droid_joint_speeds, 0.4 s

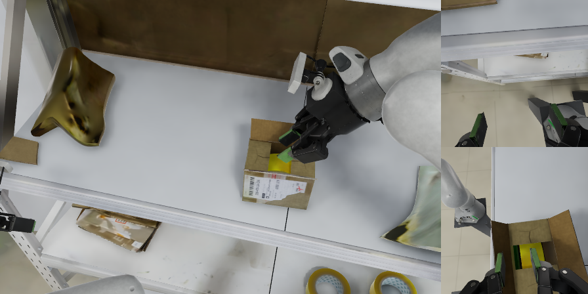R joints 46 -46 -15 -124 20 100 -55, 278 -52 594, 0 60 -80, 100 0 0, 40. L joints 26 -86 32 -159 15 98 38, 146 505 393, 46 -3 -89, -2 -100 2, 88. Camera -235 -14 1143, 67 11 -74, 16 -99 0

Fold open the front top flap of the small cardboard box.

[0.02, 0.13, -0.09, 0.04, -0.01, 0.05, -0.10, 0.35, 0.00, 0.00, 0.00, 0.00, 0.00, 0.00, 0.00, 0.00]
